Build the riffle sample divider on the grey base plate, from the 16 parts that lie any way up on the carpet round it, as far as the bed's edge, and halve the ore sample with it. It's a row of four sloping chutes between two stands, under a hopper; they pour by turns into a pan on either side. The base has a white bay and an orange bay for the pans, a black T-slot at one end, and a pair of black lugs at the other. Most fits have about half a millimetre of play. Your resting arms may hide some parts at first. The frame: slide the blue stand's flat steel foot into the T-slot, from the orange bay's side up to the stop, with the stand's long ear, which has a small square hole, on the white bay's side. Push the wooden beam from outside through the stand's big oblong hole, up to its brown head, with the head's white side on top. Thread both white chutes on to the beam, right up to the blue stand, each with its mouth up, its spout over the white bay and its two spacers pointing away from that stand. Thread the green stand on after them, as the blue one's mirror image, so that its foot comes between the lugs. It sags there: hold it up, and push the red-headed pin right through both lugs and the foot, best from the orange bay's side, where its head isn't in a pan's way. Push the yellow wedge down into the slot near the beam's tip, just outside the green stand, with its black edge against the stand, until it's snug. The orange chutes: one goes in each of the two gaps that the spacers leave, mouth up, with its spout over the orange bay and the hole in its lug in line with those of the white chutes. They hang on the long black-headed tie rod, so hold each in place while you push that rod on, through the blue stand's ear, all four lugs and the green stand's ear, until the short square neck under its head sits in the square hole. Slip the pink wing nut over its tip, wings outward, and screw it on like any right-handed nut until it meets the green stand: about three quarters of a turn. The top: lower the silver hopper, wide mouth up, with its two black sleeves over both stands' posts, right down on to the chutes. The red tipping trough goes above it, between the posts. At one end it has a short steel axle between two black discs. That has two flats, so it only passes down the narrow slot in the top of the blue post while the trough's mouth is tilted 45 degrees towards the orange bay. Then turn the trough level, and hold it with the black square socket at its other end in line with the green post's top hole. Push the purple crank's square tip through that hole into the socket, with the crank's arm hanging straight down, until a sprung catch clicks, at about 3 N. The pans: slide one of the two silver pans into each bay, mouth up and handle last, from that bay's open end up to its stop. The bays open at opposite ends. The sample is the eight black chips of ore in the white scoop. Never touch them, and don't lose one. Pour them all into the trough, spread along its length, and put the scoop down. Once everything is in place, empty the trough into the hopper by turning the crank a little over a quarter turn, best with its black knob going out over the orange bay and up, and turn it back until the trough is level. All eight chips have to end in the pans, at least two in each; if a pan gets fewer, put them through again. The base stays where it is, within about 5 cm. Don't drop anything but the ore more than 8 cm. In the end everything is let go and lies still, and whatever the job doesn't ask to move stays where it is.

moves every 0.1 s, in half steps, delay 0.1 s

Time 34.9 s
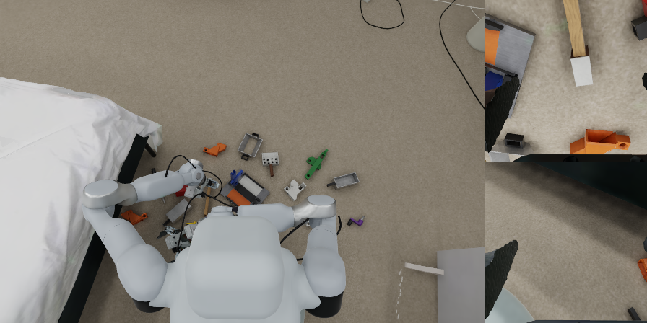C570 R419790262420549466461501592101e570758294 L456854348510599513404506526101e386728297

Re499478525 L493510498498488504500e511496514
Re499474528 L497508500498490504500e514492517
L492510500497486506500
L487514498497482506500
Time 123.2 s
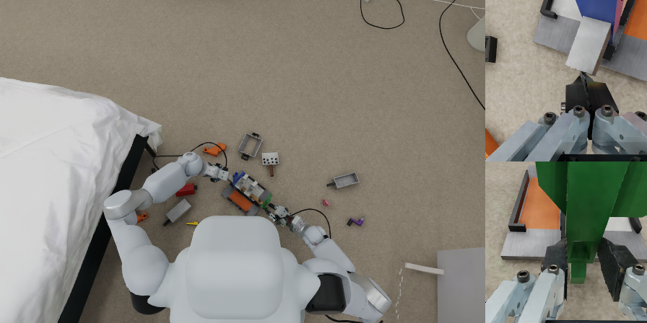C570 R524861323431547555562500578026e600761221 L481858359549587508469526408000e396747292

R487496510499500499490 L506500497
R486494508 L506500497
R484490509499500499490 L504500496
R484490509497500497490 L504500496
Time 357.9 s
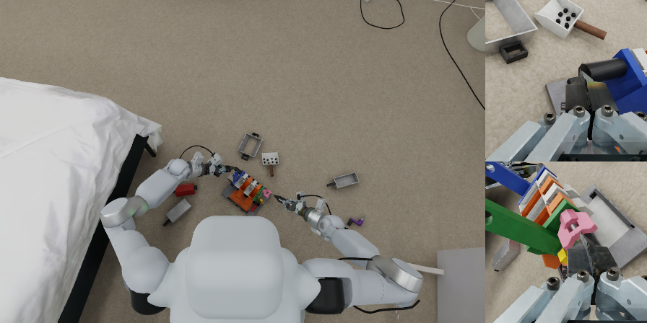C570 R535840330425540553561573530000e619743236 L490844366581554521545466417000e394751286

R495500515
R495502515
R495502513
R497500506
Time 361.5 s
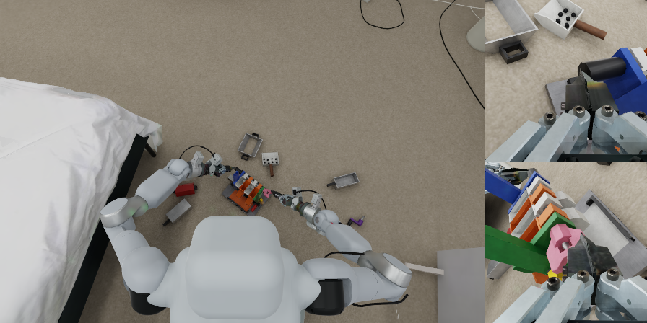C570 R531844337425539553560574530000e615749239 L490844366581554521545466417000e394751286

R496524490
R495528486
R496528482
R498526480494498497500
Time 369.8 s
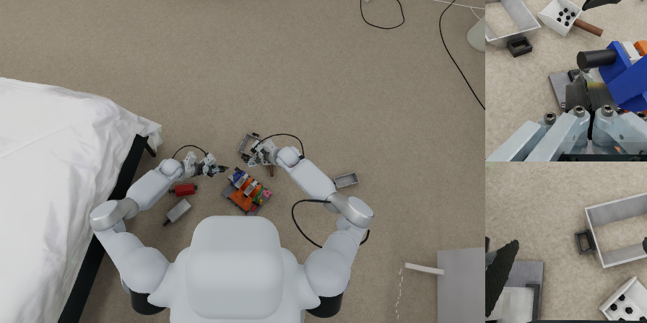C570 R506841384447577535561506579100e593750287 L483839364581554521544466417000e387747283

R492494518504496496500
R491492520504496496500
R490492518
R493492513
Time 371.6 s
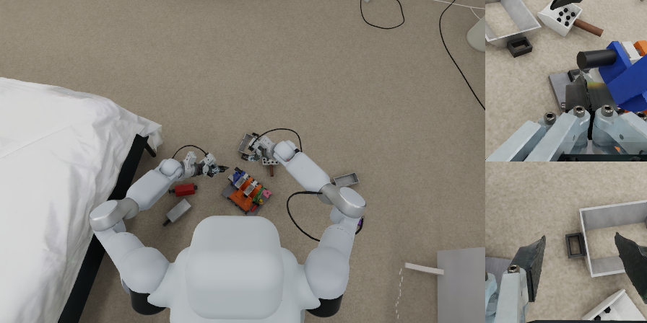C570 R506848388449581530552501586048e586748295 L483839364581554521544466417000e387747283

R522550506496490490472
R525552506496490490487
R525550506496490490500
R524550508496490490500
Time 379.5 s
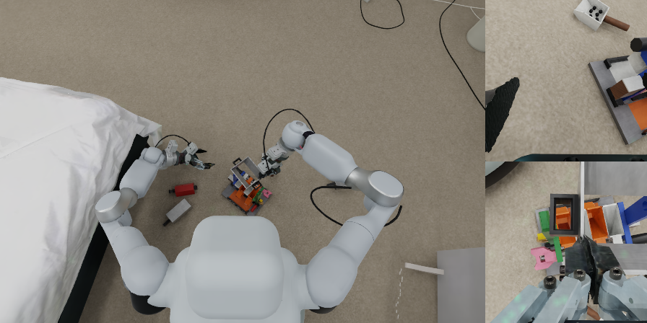C570 R518808339462586466434501575003e604717300 L462839378582554521544465417101e392745290

R505504482499478499498
R502510493500490500498e491478517
R506518494500494497498e494474514
R509520492500494497498
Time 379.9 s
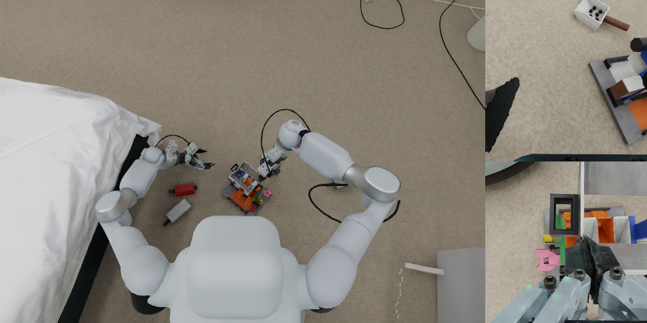C570 R518810336467586462426501567003e602716303 L462839378582554521544465417101e392745290

R504518493499494499498
R506518494499496499498
R503520492499494499498e491486511
R504518490e493480513
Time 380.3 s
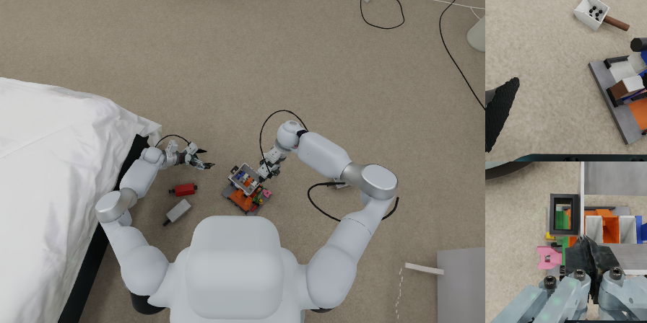C570 R518813335468586461423501564003e601714304 L462839378582554521544465417101e392745290

R506508497
R506504500
R501502499
R503502497
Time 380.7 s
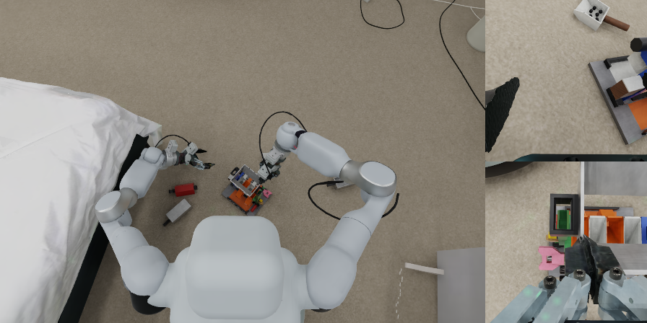C570 R519814335469586460423501564003e600712306 L462839378582554521544465417101e392745290

R503502497
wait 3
R500506497
R500510497
R500514497
R500518497
R500518497e493492507
R500518497e493488510
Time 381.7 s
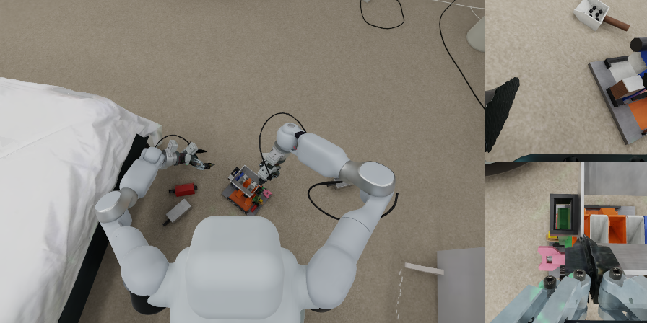C570 R518816335468586460423501564003e599713306 L462839378582554521544465417101e392745290

R504514499
R503514500
R500514500
R500518500
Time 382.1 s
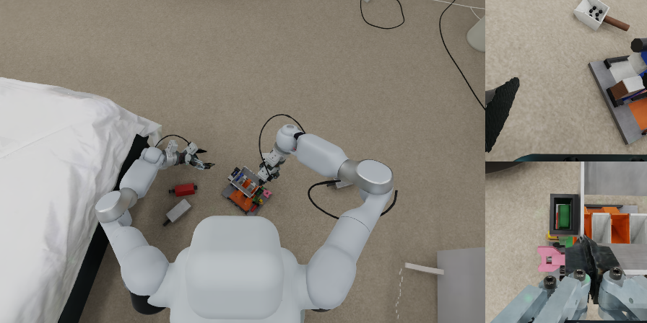C570 R519818335469586460423501563003e598712307 L462839378582554521544465417101e392745290

R500516497
R500512497
R500508497
R500506497
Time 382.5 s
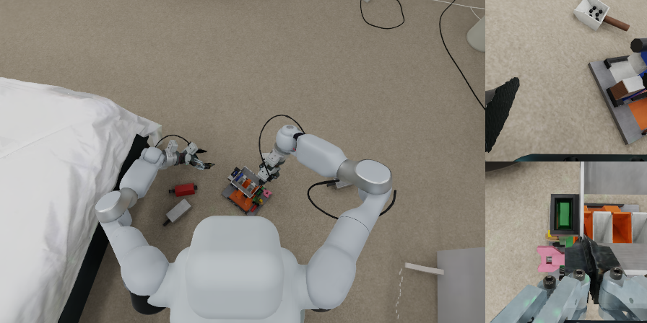C570 R519820335469586460423501563004e598712307 L462839378582554521544465417101e392745290

R499506499
R499506499
R499506499
R500506497
R500504497
R500504497
R500504497
R501504499
R500504500
R499504499
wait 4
R500516497500502494497
R501530499502502490497
R499540499
R499552499
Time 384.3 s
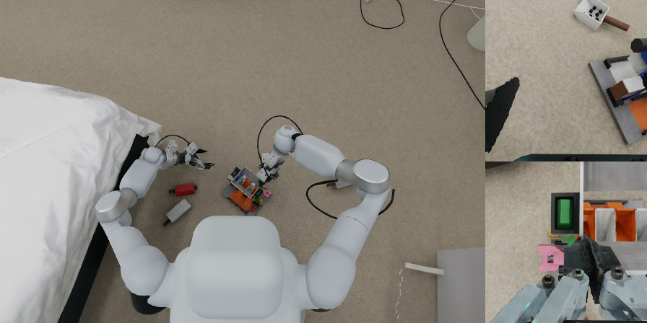C570 R519821335472588461423504564005e597713308 L462839378582554521544465417101e392745290

R499566499
R497576497
R494582497
R494590497
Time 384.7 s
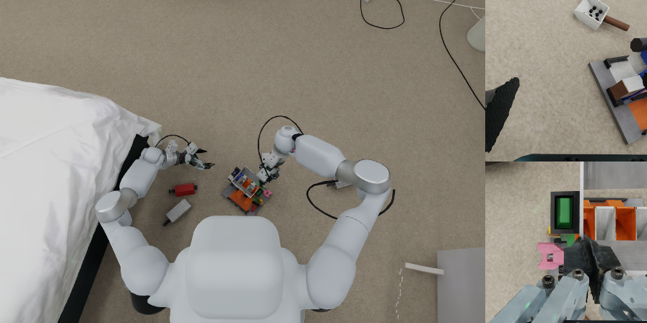C570 R519821335471588461423503564005e597713307 L462839378582554521544465417101e392745290

R493594496
R493600496
R492604494
R492608494
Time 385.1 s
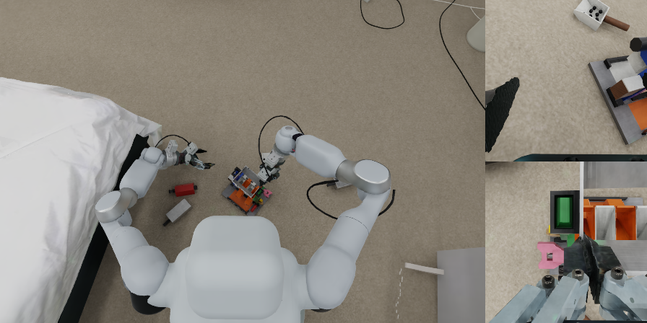C570 R520822336471588462423502564005e597713307 L462839378582554521544465417101e392745290

R492614494
R490616493
R490614493
R500500500500500500496
R500500500500500500497
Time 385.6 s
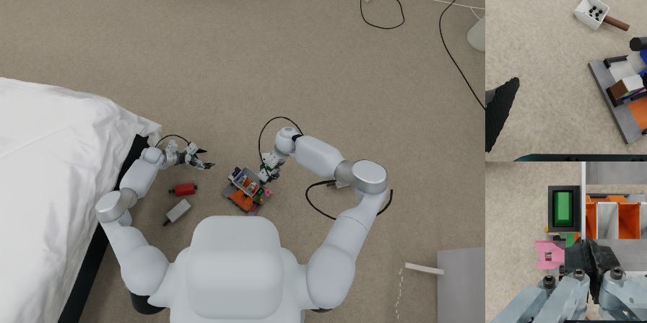C570 R520821336470587462423502563003e597714308 L462839378582554521544465417101e392745290

R501512504
R503490506
R503490506
R501492504
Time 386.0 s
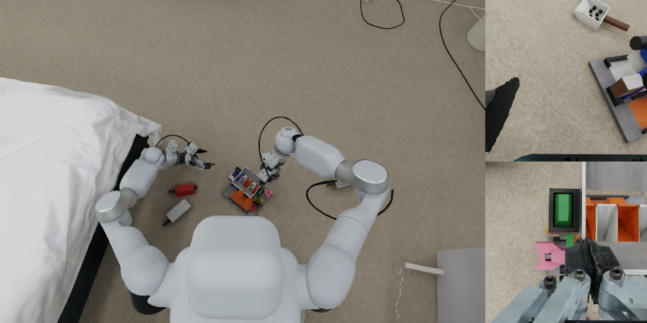C570 R520824336471588462423502563003e597714307 L462839378582554521544465417101e392745290

R501494504
R501492504500500503498
R501490504
R501490504498502504498
R503492503498502507498
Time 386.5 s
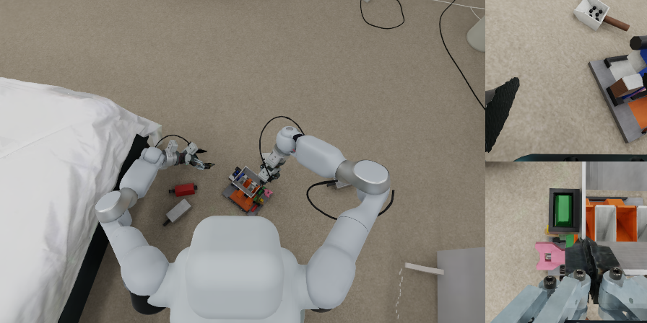C570 R520823336469587461423501564003e597714307 L462839378582554521544465417101e392745290

R503498503
R503504503
R503506503e494494506
R501508504e493494507
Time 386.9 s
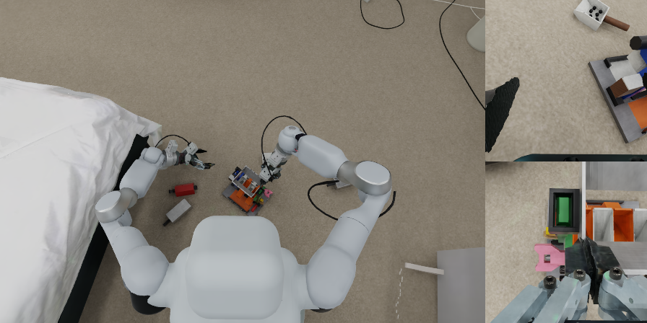C570 R520822336467586461423499564003e598714307 L462839378582554521544465417101e392745290

R503508503
R503506503
R503506503
R501508504
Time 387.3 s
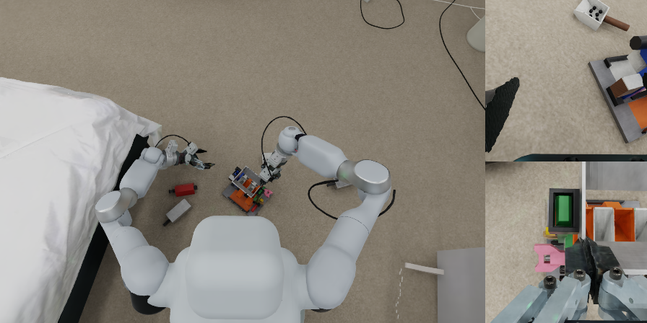C570 R520823336467586461423500564003e598713307 L462839378582554521544465417101e392745290

R503508503
R503508503
R503508503
R503510503
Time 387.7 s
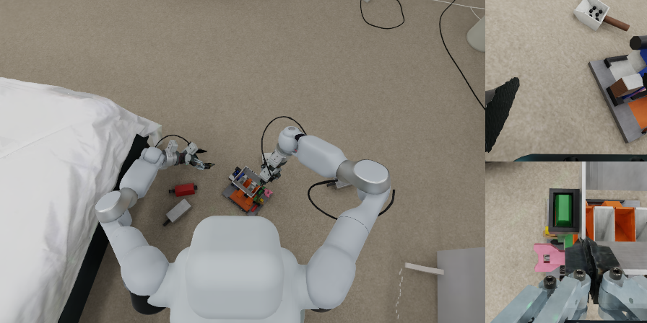C570 R520824336467586461423500564003e597713307 L462839378582554521544465417101e392745290

R503510503
R501510501
R501510501
R503512503
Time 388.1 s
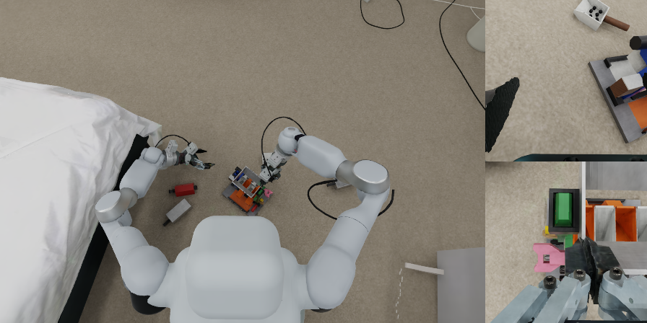C570 R520825336467586461423500564003e597714307 L462839378582554521544465417101e392745290

R503510503
R503506503
R503504503
R503504503
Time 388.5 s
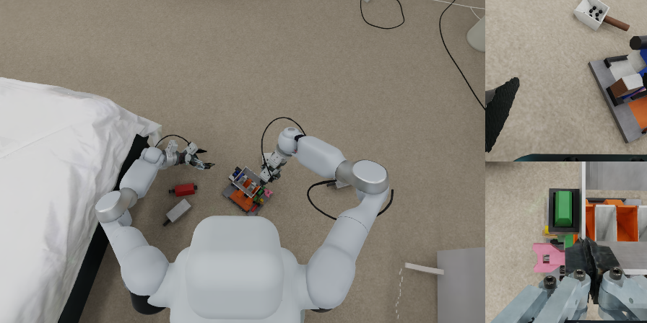C570 R520825336467586461423500564003e597714307 L462839378582554521544465417101e392745290

R501504501
R501504501
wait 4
R504500502499500499498
R507500502
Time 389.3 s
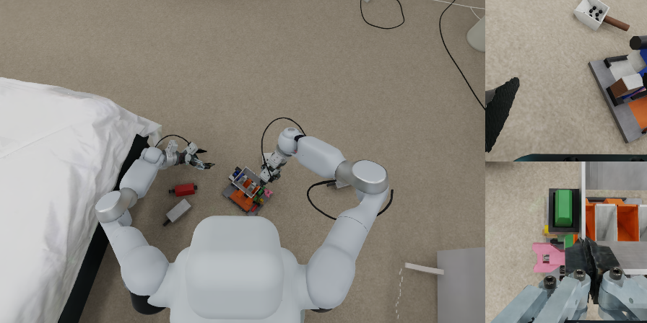C570 R520826336467586461423500564003e597715308 L462839378582554521544465417101e392745290

R506506500
R506514500499500499498
R506524500
R504528499
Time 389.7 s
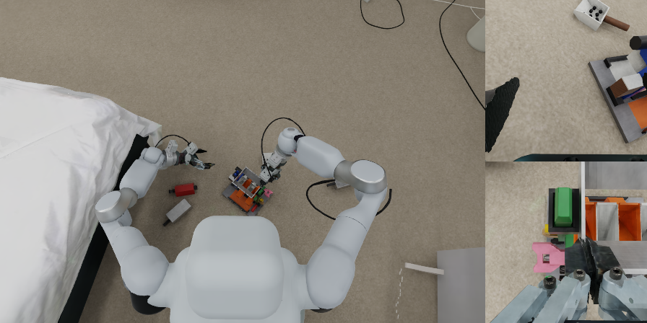C570 R520828336467586460423500564003e595716308 L462839378582554521544465417101e392745290

R504530499
R504528499
R504522499
R504518499
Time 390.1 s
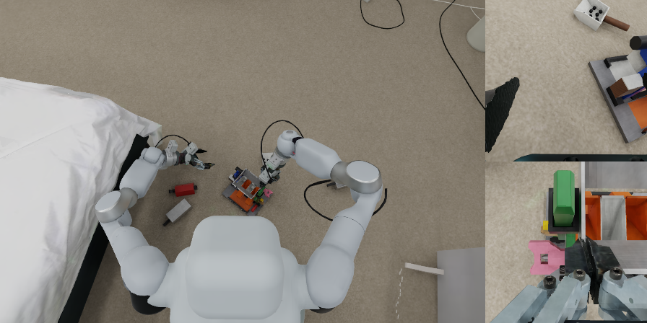C570 R520833336467586460423500564003e593718308 L462839378582554521544465417101e392745290

R503516500
R503516500
R503512500
R503512500
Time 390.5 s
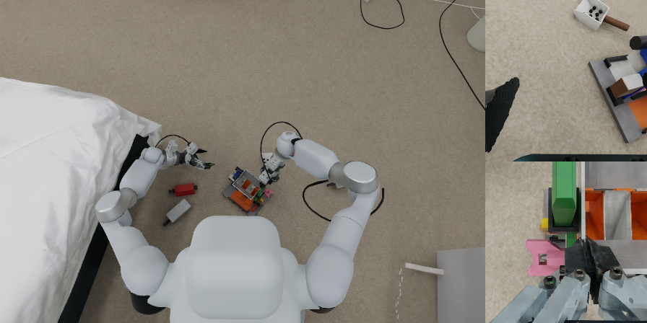C570 R520836336468586460423501564003e592720309 L462839378582554521544465417101e392745290

R503514500
R503510500
R503504500
hold
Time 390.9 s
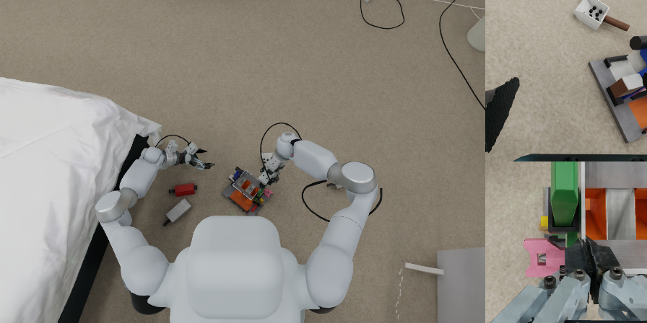C570 R520838336468586460423501564003e591721309 L462839378582554521544465417101e392745290

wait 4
R504504499
R504508499
R506512500
R507514499
R507508499
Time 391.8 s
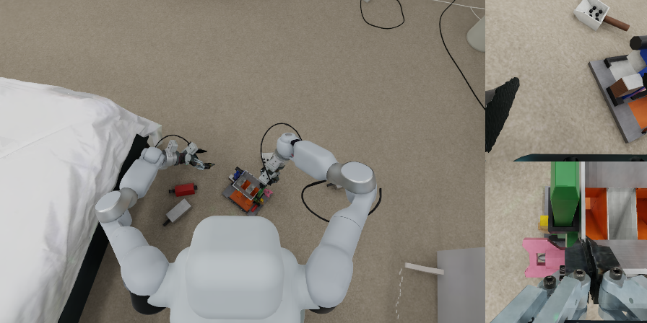C570 R520839336467586460423500564003e591722309 L462839378582554521544465417101e392745290

R506504500
R506504500
R507504499
R506504500
R504504499
R506504497
R507504499
R504504499
R504504499
R507504499
R507504499
R504504499
R503502500499500499514
R501500501499500499511
R501500501499500499508
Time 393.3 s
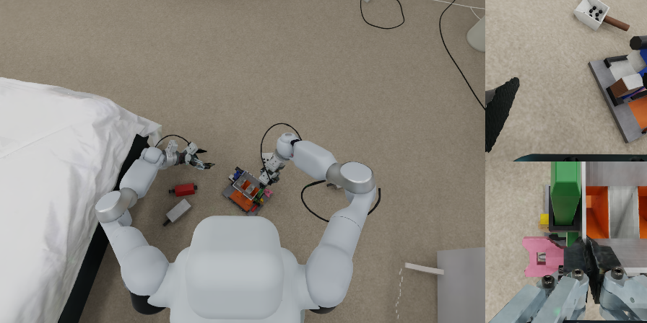C570 R521839336468586460423501564011e591722309 L462839378582554521544465417101e392745290

hold
hold
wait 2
R501478504 L478506480503506511500
R504458507 L457510458505512520500
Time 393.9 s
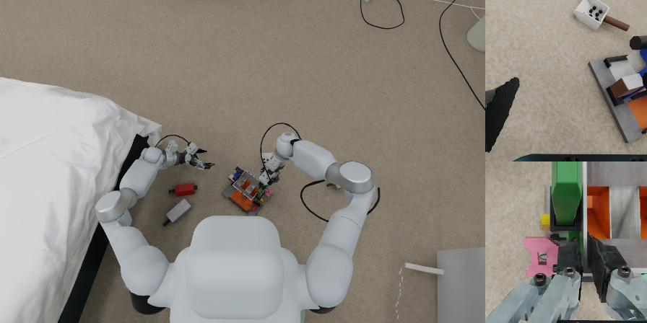C570 R521839337468586459423502564012e591721309 L461840376580556520544467416101e390744289

R501458507 L463506464504512516500
R504450499503494503540 L473504465504512516500
R513438493503490503540 L470506460505514517500
R516434499504490502540 L464506459505512517500
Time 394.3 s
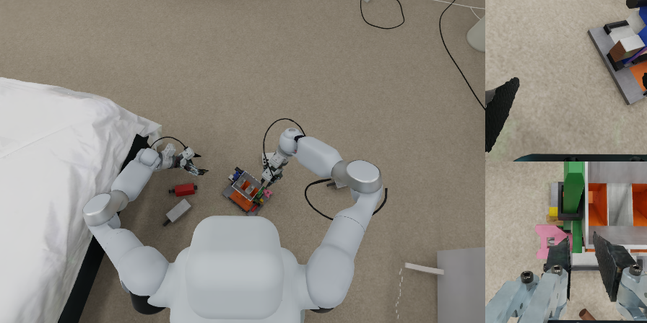C570 R526829339470587461422502563042e595716308 L452842369573566515540476411101e383739286

R528460492508480503540 L463508458505512517500
R550484483511470503540 L460506452505516520500
R544494480507476502535 L466506461504512516500
R542494480508476500520 L470504462504512516500
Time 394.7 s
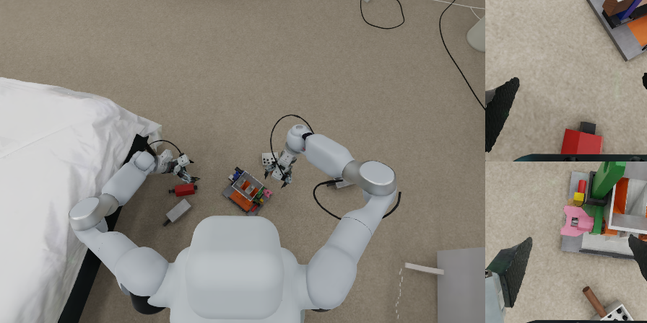C570 R537825338476590463414498551093e602711304 L443843361565575512535484407101e376734281

R550494480511472500508 L462510454505516520500
R544494480507476502500e530498474 L466506461505512517500e477484475
R543494478506476503500e529500472 L471506464504510516500e479488475
R546496476506474503500 L470504462504512516500
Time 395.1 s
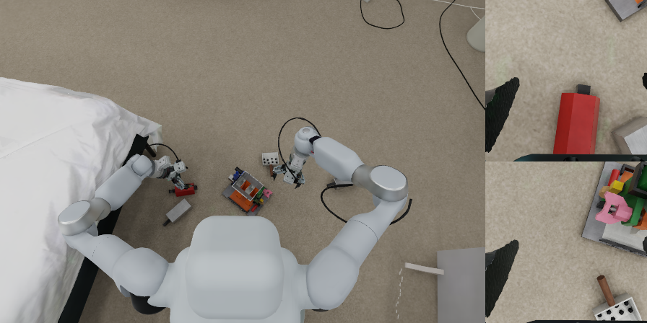C570 R549824337484593466406496534100e607707300 L436845353556583509527492404101e371729277

R552498476504476502500 L466504461504512516500
R552496476503476503500 L466506461504512516500
R512506469501480504500 L468508461504512516500
R528502471500480500500e389332595 L484504477503508509500
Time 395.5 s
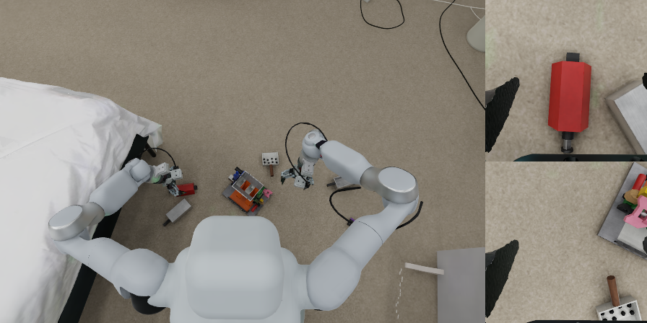C570 R556825335486594469403492521100e604696302 L428847345546589507520498402101e368726273

R553490483496488496500e355342591 L499500490
R589484490497484491500e367376566 L486502485504506507500
R585488491500486489500e427434528 L482502481503506509500
R576494475496486493500e466474510 L492502486
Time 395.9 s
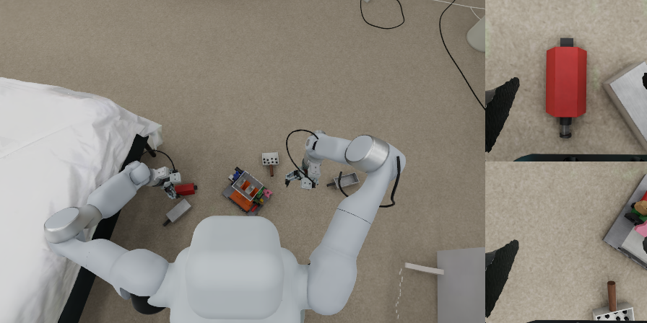C570 R567824333491594468401494510100e585675315 L425847342542590507516500401101e367724272

R557500468494484503500
R572498468493482498500
R547498477496490498500
R543498478496488498500
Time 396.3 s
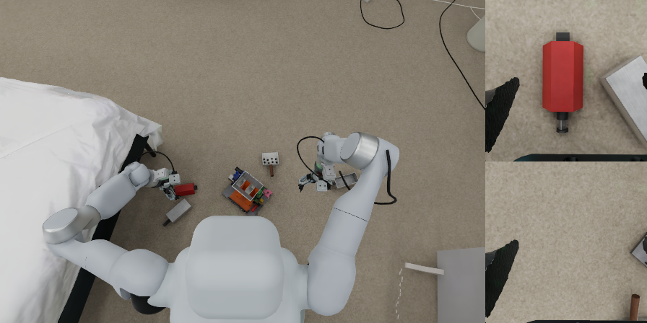C570 R579824329495593465400494499100e582672316 L425847342542591507516500401101e366724271

R553500475493484501500
R564500469493486501500
R545502474494490500500
R542502474494490500500
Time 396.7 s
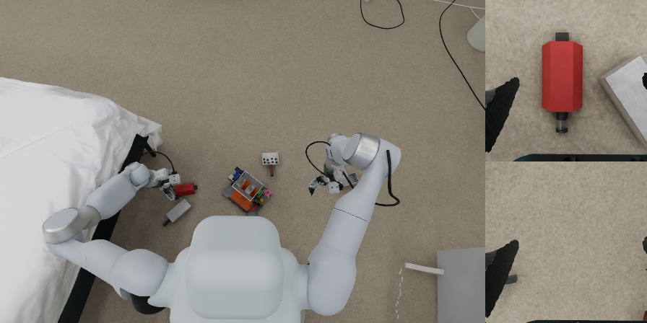C570 R591824326498593462401494489100e583673315 L425847342542591507516500401101e366724271

R553502472493486501500
R563504468493486501500e506512500
R540504476496490501500e493508507
R543502476494488500500
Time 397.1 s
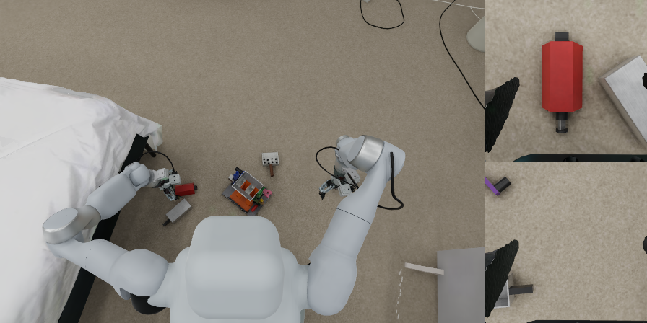C570 R602824322502591460403493478100e586674314 L425847342542591506516500401101e366724271

R556500472493486501500
R566502468492486500500
R543504476494490500500
R540504478496490501500
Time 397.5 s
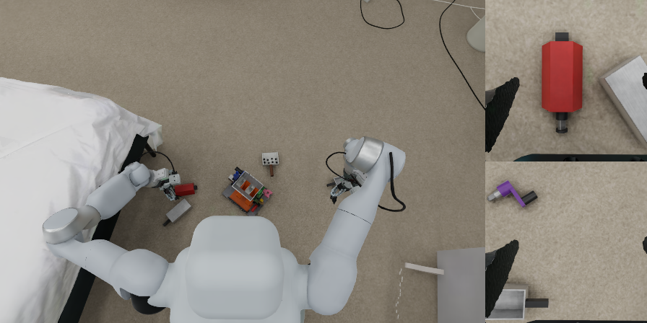C570 R614824319507590457406492468100e587676314 L425847342542591506516500401101e366724271

R553502472493486501500
R567502466492486500500
R543504476494490500500e533510482
R542508477497488500500e540510478
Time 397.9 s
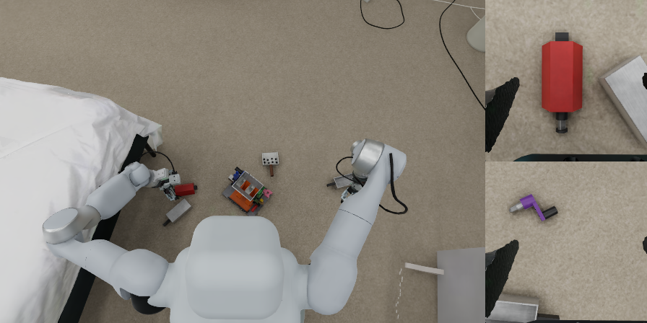C570 R626824314512588454410491458100e590679313 L425847342542591506516500401101e366724271

R543516476498484504500
R554516473497482503500
R537512473496488501500
R526530475501486501500e537516476
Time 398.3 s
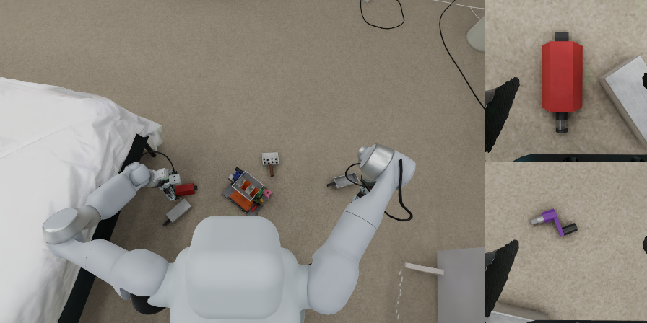C570 R637826311516588455415490448100e597681309 L425847342542591506516500401101e366724271

R526552475506478503500e549522467
R514556468506480506500
R498562472507480504500
R491568476510480504500
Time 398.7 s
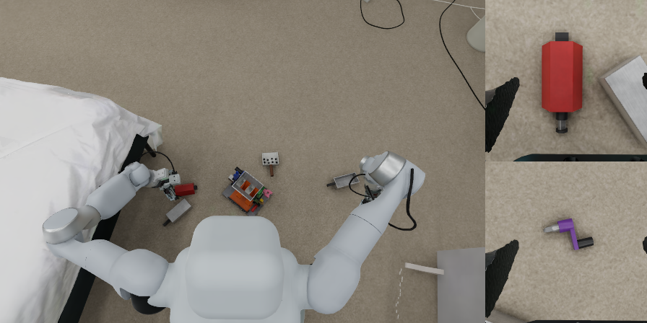C570 R644836310523591465425494434100e603685305 L425847342542591506516500401101e366724271

R485566470508482506500e536532471
R487542474504490504500e535522470
R481536483504494504500
R482538490506490503500
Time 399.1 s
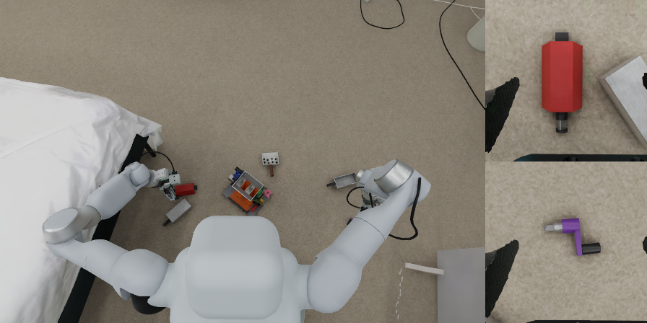C570 R644845308525593474433497426100e608690301 L425847342542591506516500401101e366724271

R482536481504492504500
R486530480503494503500e516518485
R488524484501494501500e515516486
R483522485500498503500
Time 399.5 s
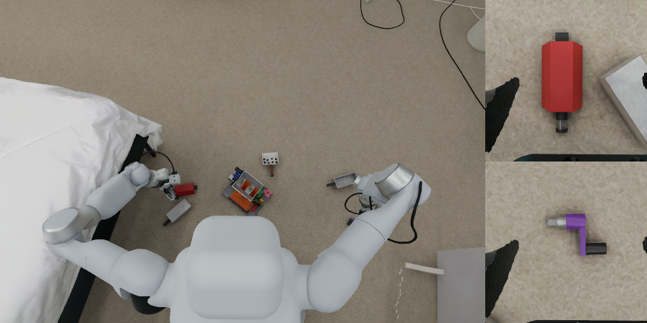C570 R644851306526594478438500422100e610693300 L425847342542591506516500401101e366724271

R483520488501498504500
R489518491503496503500
R492518488501496501500
R488518487501496501500
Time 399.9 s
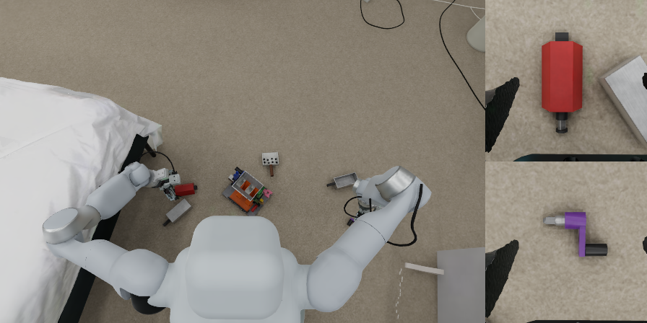C570 R643854306526595481440501420100e610695299 L425847342542591506516500401101e366724271

R488512490
R486506488
R486504491
R486504491
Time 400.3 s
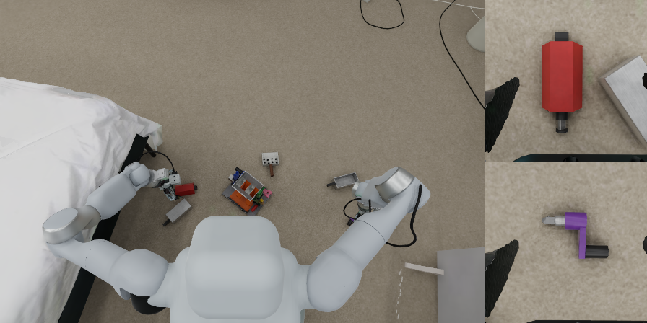C570 R643855305526595482441501419100e611696299 L425847342542591506516500401101e366724271

R488504490
R488504490
R492502494
R494502497
R497502497
